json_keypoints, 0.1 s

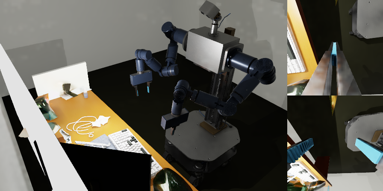R 443 -273 110, 3 20 -98, -99 14 0, 92. L 562 189 108, -1 -10 -99, -99 13 0, 0. Base. Head -22 51. Camera 1360 971 1141, -49 -66 -56, -80 60 0
{"right": {"points": [439.7, -296.1, 227.2, 498.6, -280.4, 109.7, 388.1, -264.9, 109.4]}, "left": {"points": [563.3, 201.8, 227.8, 552.1, 190.6, 108.4, 572.0, 188.0, 108.5]}, "base": [0.0, 0.0, 0.000], "head": [-0.382, 0.898]}

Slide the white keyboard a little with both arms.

{"right": {"points": [439.7, -296.1, 227.2, 498.6, -280.5, 109.7, 388.2, -264.9, 109.3]}, "left": {"points": [563.3, 201.8, 227.8, 552.2, 190.6, 108.4, 572.0, 188.1, 108.5]}, "base": [9.9, 3.4, 0.002]}
